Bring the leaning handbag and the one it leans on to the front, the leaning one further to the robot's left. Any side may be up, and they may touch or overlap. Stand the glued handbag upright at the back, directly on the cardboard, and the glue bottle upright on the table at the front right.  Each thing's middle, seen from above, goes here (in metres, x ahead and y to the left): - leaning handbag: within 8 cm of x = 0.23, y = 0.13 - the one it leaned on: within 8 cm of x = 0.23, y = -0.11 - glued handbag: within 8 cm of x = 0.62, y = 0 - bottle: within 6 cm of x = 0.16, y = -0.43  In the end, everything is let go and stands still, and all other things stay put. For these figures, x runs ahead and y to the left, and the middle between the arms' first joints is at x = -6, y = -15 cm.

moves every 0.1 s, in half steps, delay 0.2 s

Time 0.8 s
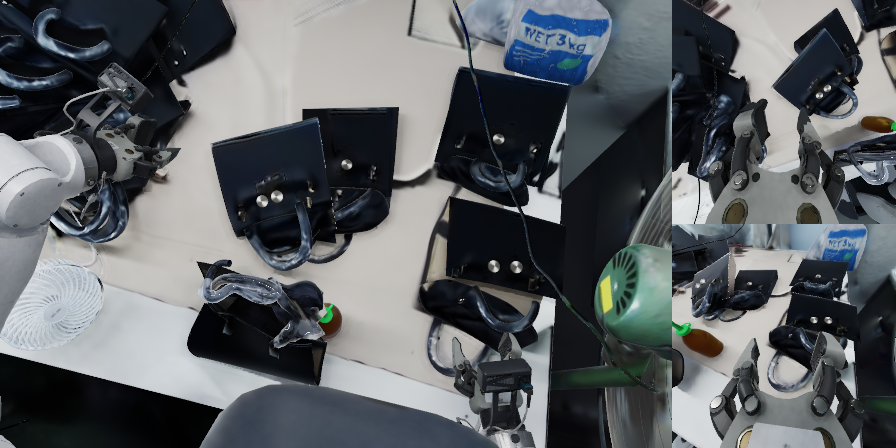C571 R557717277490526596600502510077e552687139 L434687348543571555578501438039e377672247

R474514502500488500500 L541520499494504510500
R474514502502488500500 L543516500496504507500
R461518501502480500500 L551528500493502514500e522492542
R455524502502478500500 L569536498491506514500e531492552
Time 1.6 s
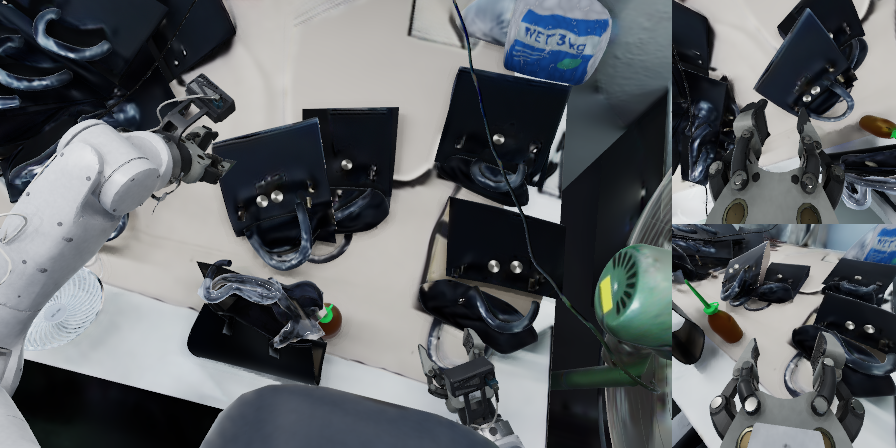C571 R543724277468524592594501533077e559689143 L453698348531583546575508435038e384668261

R476514502500488500500 L543518500496504509500e518478535
R478510503502488500500 L539518501496504511500
R468514503502480500500 L549528499495504513500
R464520504502478500500 L570534492491506514500
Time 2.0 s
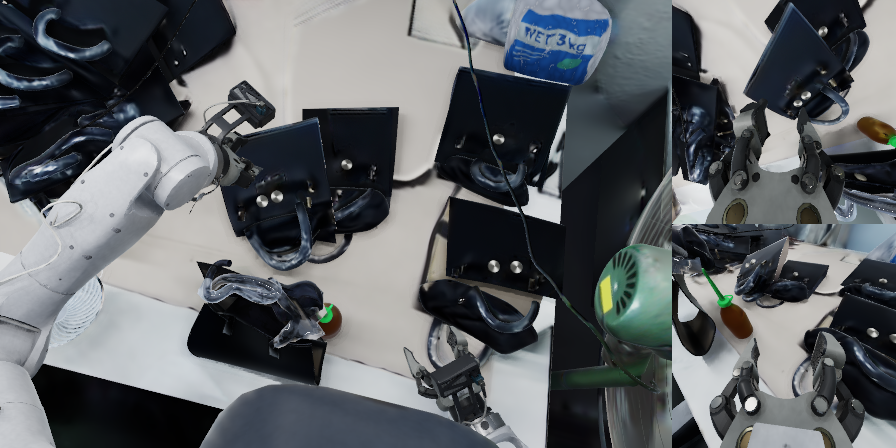C571 R536727277457523587590501544077e562691146 L463704347524587542573512433038e392667269

R481510505502488500500 L542520496494502510500e529478534
R480510503500486500500 L544518496496504509500e527472535
R470514503500480500500 L545526498496504517500
R468516505502478500500 L565532489494506518500
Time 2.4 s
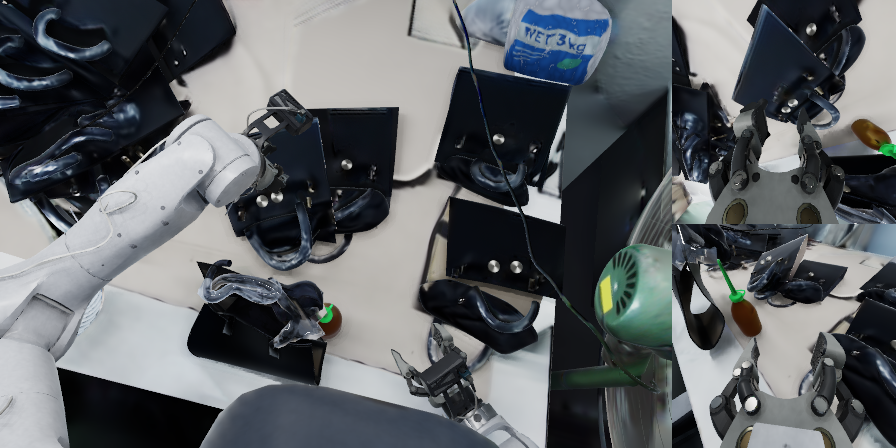C571 R531730278447523582584501555077e566693150 L473709346518591537571514431038e401667276

R481510505502488500500 L543518492496504509500
R482510504502488500500 L541518492496502511500e537474528
R472512502502482501500 L550526493495502515500e557466534
R470516505502478500500 L567530487496508519500
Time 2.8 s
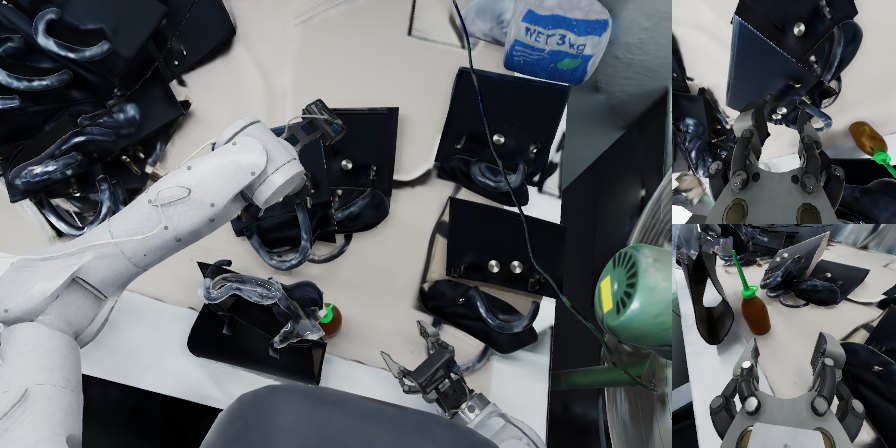C571 R525733278437522575577500564077e569695156 L483714345510594534567519428038e411665282

R482510504500486500500 L541518492496504511500
R483508506500488500500e532502532 L540518489496504511500
R472512504500482502500e537502543 L548524487495502515500e570470519
R472516502502478500500 L563528479494506518500e582464518
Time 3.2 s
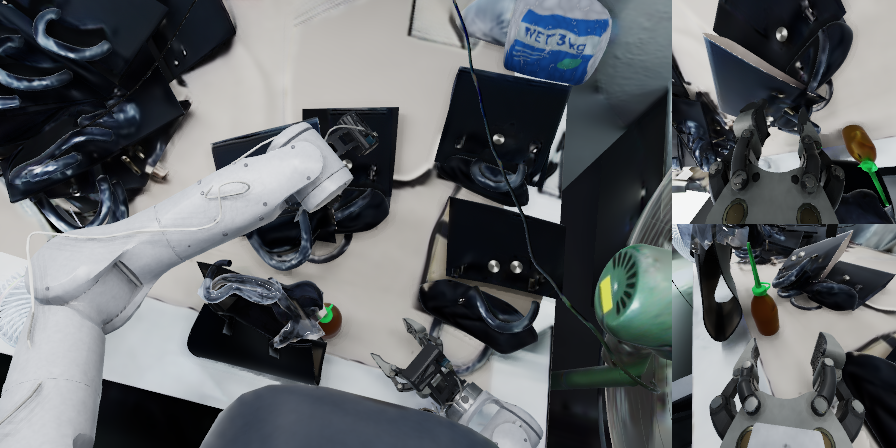C571 R520735279429521567569501573077e571697161 L492719343501595531563523426038e423661286

R482510504502486500500 L538514495499504513500
R487508505502490500500 L530512495500502508500
R484508502500488500500e528496531 L529514491498502509500
R484506504500490500500e532494532 L532514488498504511500e550474503
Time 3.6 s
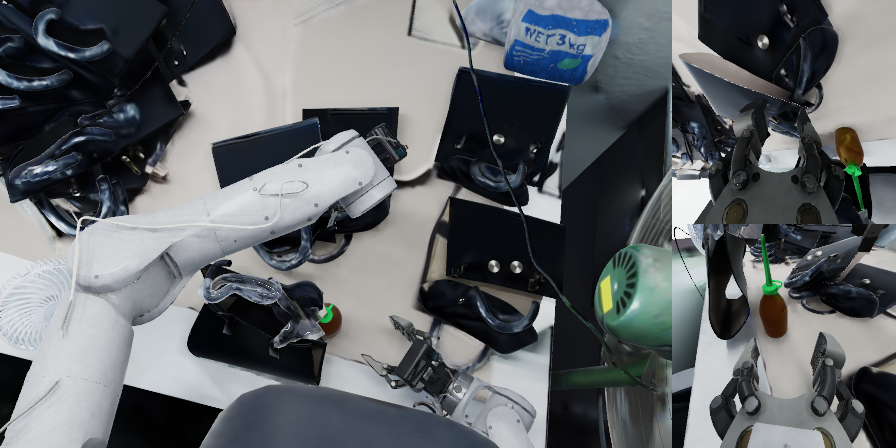C571 R515738279421520558560500580077e576698168 L502724340493596528559527424038e436657289

R490506502501492498500 L525510492498502509500e542468505
R492506502500494500500 L516504500502502508500
R492504502500494500500 L515504501501502504500
R492504502500494500500e521494520 L514506497499502504500
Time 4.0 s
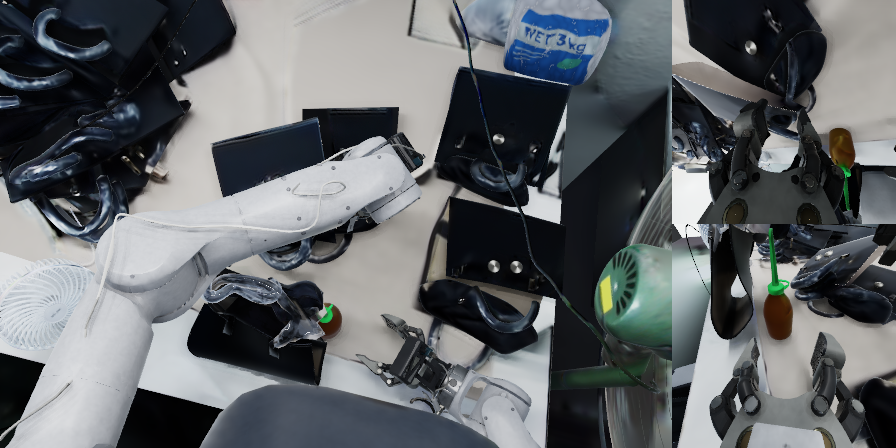C571 R513739279418520553554500584077e580698173 L507726338487596526557529423038e445653289

R492502502e523492521 L514506497e527480500
R496504501502494500500 L513506495499502504500e527476500
R496504499 L511502502501502506500
R498504500 L508502500
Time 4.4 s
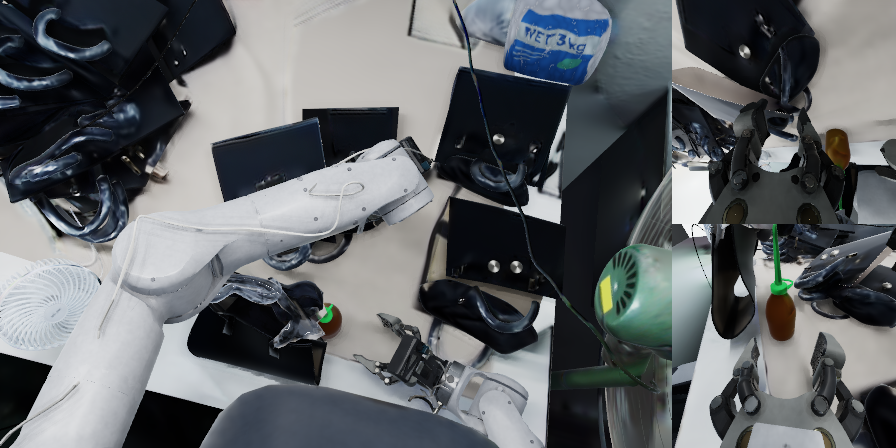C571 R511740279416519550551500586077e583697176 L510728337485596525555529422038e450652288

Re508496506 L504500499
Re508496506
hold
hold
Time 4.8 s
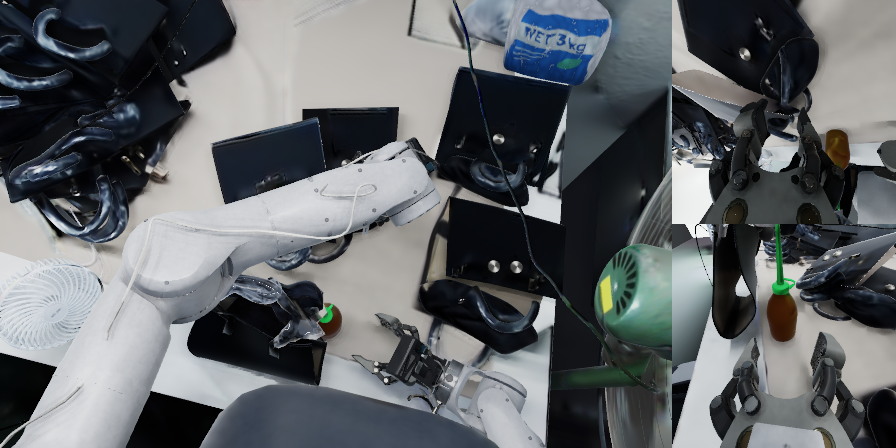C571 R511740279415519549550500586077e583697178 L511728337484595526554531422038e453650288

hold
R476514512497494497500 L495526505500500502500
R452530523496488493500 L493552512501502506500
R449524526497488495500 L490554509501500506500
R447518529497494497500 L492552508501500504500
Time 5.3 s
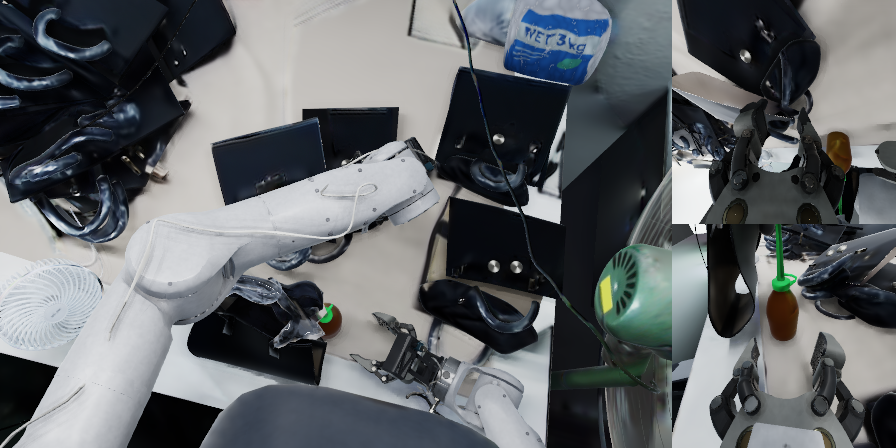C571 R508743281414522547548500588077e582698181 L511731339483595526554531422038e454651287

R439520531500496498500e477512553 L489556515
R446514523e484506547 L490548509
R459510518 L491538506
R463508517 L496534507
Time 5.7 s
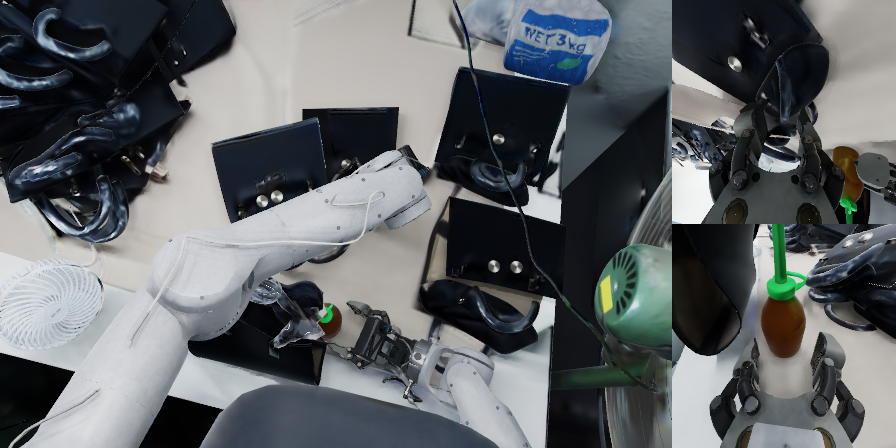C571 R497747286413525543544500590077e577701190 L509742341481594527553533422038e459656283

R474504510500498500460 L497522503500500502462
R489500505500498500460 L498510499500500502462
R497500503500500498460 L500504500500500502476
R496502501500500500460 L498504500500500502488
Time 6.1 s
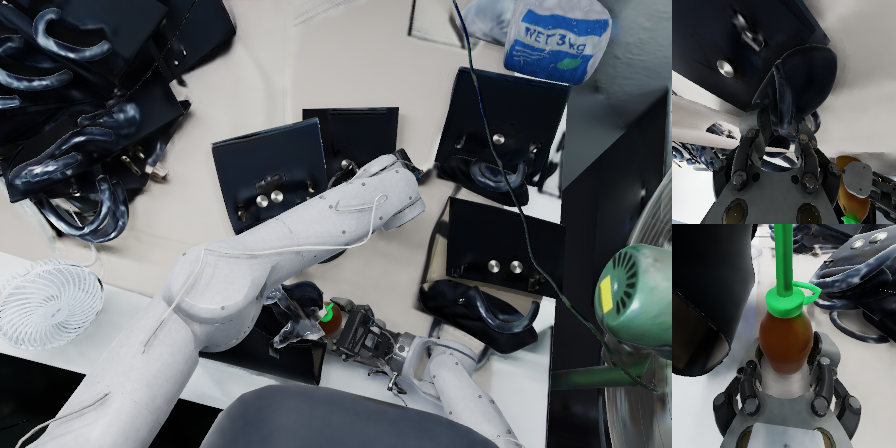C571 R492749289412524542543500590066e574702194 L508747343481594527553533422019e462658281

R496502501500500500460e511496510 L498504500502500500489
R496502501e511494510 L498504500502500500490
R516490490500500498490 L500498500500500500491e499490504
R535478484500504500490 L500492500e497488507
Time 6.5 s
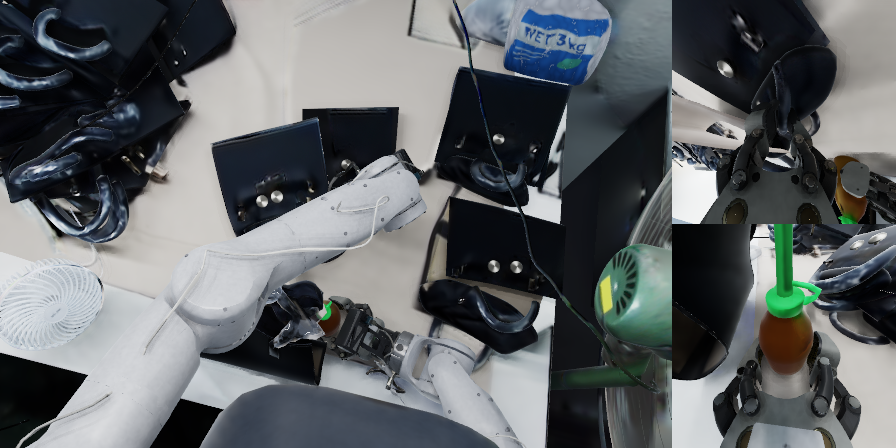C571 R491749289413524542543500590066e575701195 L508747343480594527553534422010e463658280

R543470484500514500490 L498492500
R538474487500518500490 L499494502
R527476485500514500490 L499494504
R522482491500512500490 L499494504
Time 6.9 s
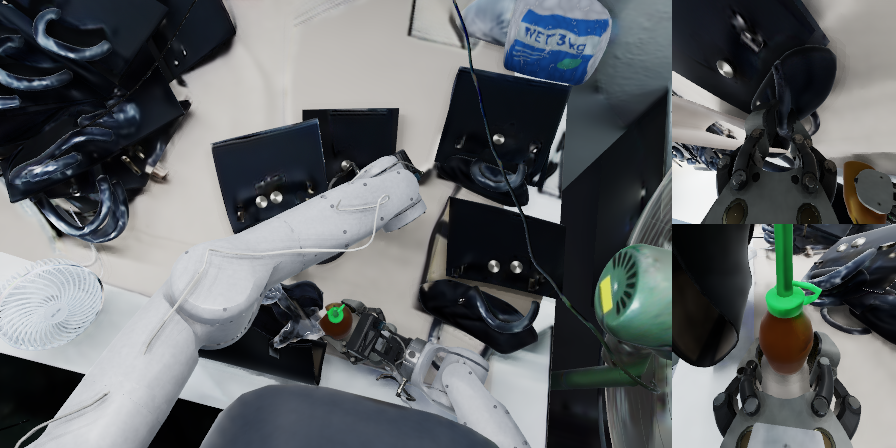C571 R497745287416525547549500587066e580700190 L508747342480594527552533422010e462657281

R519482495500512502490 L499496504
R516484496500510500490 L499496504
R512486497500508500490 L500496502
R510486500500508502490 L500496502
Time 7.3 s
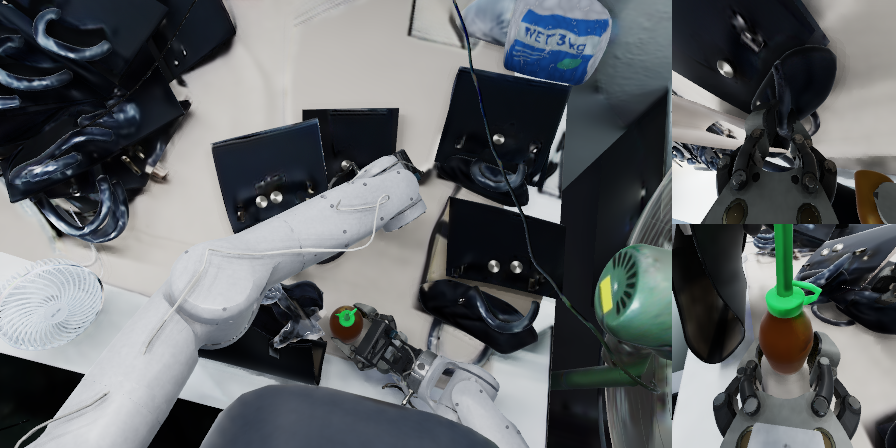C571 R502741285420525555557500582066e582698183 L508747342480594527552533422010e462657281

R510488500500510500490
R512486499500510500490
R508486498500506502490
R504494501
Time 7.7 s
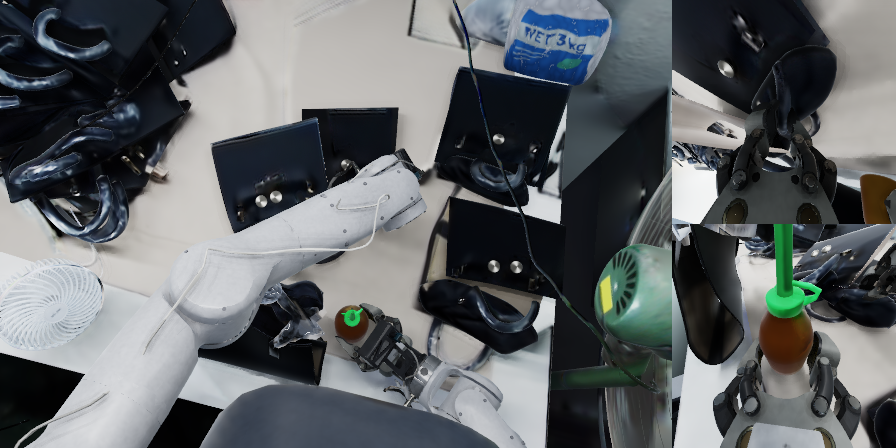C571 R504739285424525560562500579066e583697179 L508746342480594527553534422010e462657281

R502498501
hold
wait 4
R523488484500514500490 L516500480500502500492
R548478468500526500490 L532500462500506500492
